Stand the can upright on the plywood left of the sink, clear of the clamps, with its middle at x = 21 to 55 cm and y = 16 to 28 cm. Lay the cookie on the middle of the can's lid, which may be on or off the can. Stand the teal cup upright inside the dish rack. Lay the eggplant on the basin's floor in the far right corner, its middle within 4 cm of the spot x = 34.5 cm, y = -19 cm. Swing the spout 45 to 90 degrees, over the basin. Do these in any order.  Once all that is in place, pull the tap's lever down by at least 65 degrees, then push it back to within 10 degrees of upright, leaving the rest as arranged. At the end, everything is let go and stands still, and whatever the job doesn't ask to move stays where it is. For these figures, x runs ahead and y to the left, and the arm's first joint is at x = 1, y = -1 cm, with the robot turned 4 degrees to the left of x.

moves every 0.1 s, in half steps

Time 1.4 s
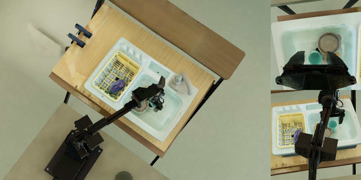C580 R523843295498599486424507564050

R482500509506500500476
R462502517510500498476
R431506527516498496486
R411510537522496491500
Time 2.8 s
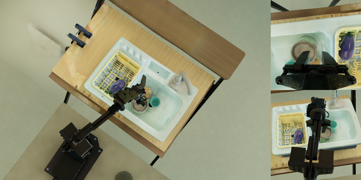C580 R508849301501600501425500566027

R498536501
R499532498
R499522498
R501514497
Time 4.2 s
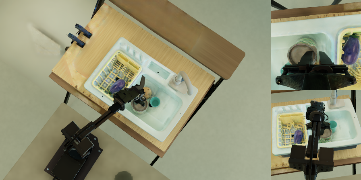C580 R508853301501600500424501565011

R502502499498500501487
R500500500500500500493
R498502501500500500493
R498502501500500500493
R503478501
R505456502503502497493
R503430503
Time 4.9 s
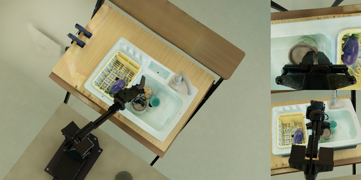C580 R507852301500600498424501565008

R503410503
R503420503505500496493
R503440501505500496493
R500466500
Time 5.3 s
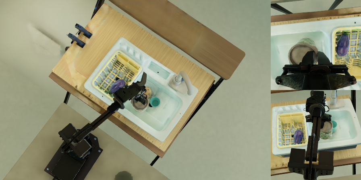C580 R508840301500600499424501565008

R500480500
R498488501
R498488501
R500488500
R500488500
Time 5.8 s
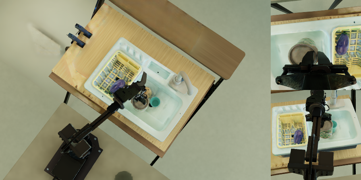C580 R508839301501600499424501565008

R498490501
R498494501
R500496500
hold
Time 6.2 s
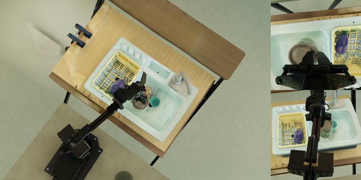C580 R508839301501600500424501565008

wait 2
R498490501
R496482501
R472484515500496500493
R446490527498490501493
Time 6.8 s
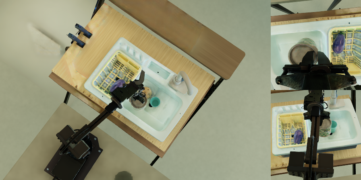C580 R505835303501600500423501564008

R414494550499482503493
R396496564498478501493
R384500577498474501493
R381506581498472501493
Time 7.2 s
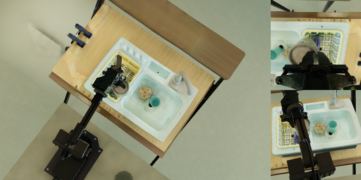C580 R486833316501600502416500555008

R377508582497472499493
R376508578497472499493
R375512576496470500493
R377514576496472500493
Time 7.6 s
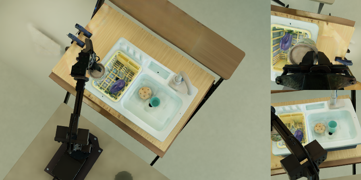C580 R462833331501600502409500540008

R382534576497474499493
R386554572500476500493
R419592545496482500493
R451618523493488498493
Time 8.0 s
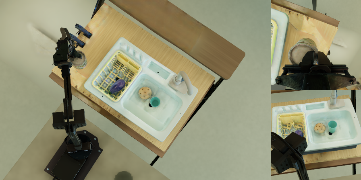C580 R444842344500600503404499527008

R487610505493498498493
R504600494493502498493
R509568495
R507548495
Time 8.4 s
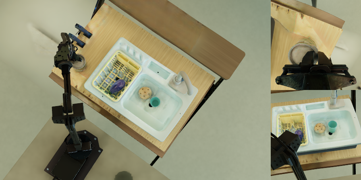C580 R442857344500600501404500526008

R505530496
R503518497
R504512499
R503512497
R503512497
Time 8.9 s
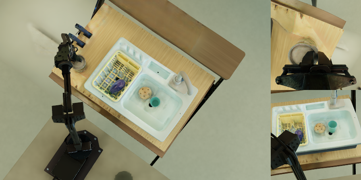C580 R442859344500600501404500526008

R504512499
R504508499
R502506499
hold
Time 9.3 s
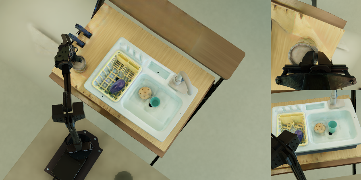C580 R442860344501600500404501527008

hold
R500502500500500500540
R500500500500500500540
R496474501502500499533
R491446505504498500514
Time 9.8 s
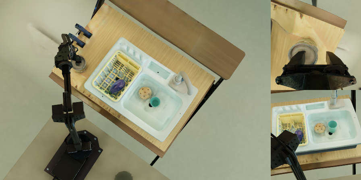C580 R443860344501600500404501527047

R520438490503496503500
R551442471501496504500
R588450451501494504500
R624460437501494502500
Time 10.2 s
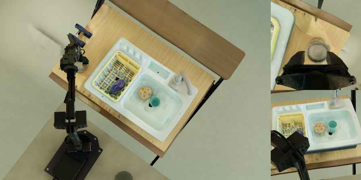C580 R453851338501600501402501520049

R638472429501496502500
R638478431505496502500
R638484431504498500500
R639488427503498501500
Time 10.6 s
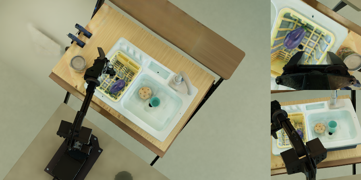C580 R479848325501600500401501511049

R639492427501498502500
R641494428499498503500
R640496428501498502500
R639498427503498501500
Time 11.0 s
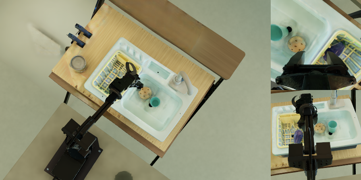C580 R505848312502600501400502503049

R629506428501498502500
R619508432499500503500
R585510454501502502500
R556514472502502499500
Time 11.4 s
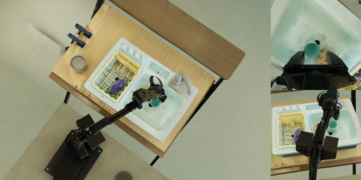C580 R525850301502600500400502501049

R525508488
R509500496
R504496500
R503494503
R503494501
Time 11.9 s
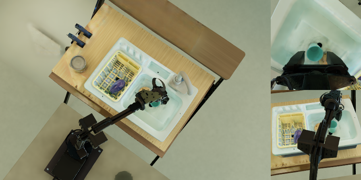C580 R526851300501600499400501501049

R503494501
R503496501
hold
hold
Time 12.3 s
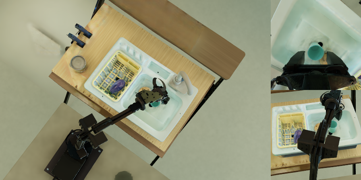C580 R526850300501600500400501501049

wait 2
R499522496
R493546494499500503500
R496550495
R492550495498500505500
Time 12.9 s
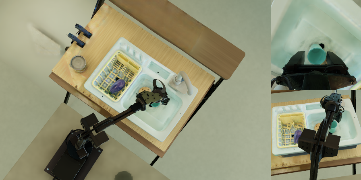C580 R527856300502600501400502501049

R495530498
R495514498
R497506499
R497504499
R495506498
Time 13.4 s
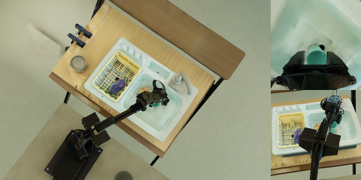C580 R527858300501600501400501501049

R495506498
R497504499
hold
hold
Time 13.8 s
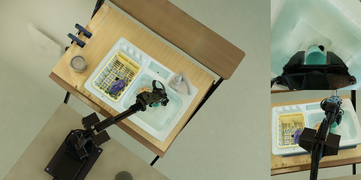C580 R527859300501600501400501501049

R500500500500500500482
R498500501500500500482
R498500501500500500489
R500500500500500500491
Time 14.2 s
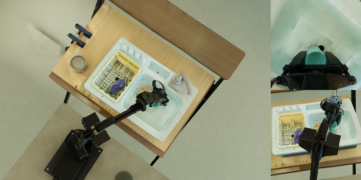C580 R527859300501600501400501501040

R503476501501500497492
R505452502503500497492
R501426508503498497490
R498406511
R500416511502498495490
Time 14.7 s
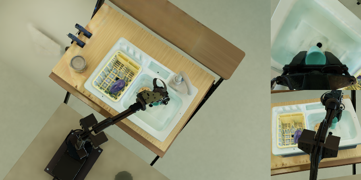C580 R526849300500600500400500501040

R500440506502498495490
R501468502
R501480502
R499486503
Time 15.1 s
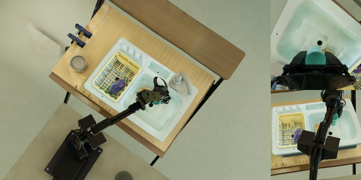C580 R527845300500600501400500501040

R499488503
R501488502
R500488500
R500492500
R501494502
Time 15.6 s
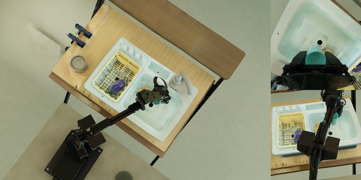C580 R527843300501600501400501501040

hold
hold
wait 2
R498488501
R498474501
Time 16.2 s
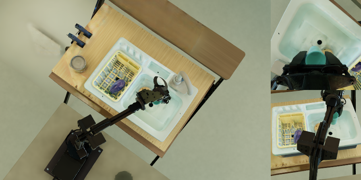C580 R527842300501600501400500501040

R484478508498486501490
R468490517496474501490
R438500544497448499490
R416500565499428498490
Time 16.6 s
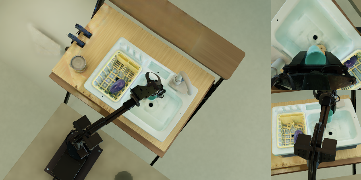C580 R518838306501600501403501477040

R392500581499412498490
R382502589499404498490
R381504591500404500490
R383506591498404501490
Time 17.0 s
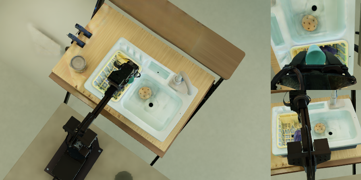C580 R495838322500600501436501423040

R405524569496424501490
R423540551496442500490
R460556529497468499490
R482566509496488501490
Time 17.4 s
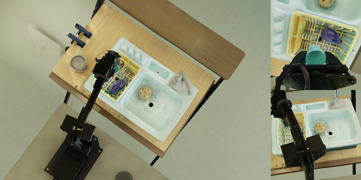C580 R482843330500600503464503407040

R502568495
R510568492496502501490
R508558493
R502546493
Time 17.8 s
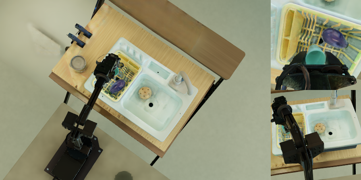C580 R481852330500600502466502406040

R502528495
R503522497
R503522497
R503522497
R503522497
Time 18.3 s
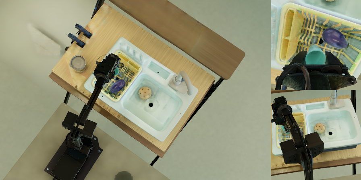C580 R481852330500600503466503406040

R502520495
R502518495
R500516496
R500516496
R501514497
R501514497
R500516496
R500516496
R500516496
R501514497
R501514497
R500516496
R490494495498506501490
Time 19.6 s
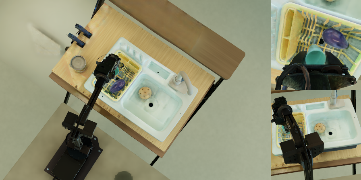C580 R482852330501600503466503406040

R479472495500512500490
R478486493500516500490
R484502491501518497490
R486520492496510500490
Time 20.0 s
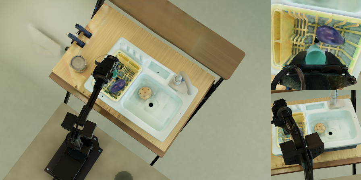C580 R480854329500600501454501411040

R491524499
R496514501
R496506501
R496506501
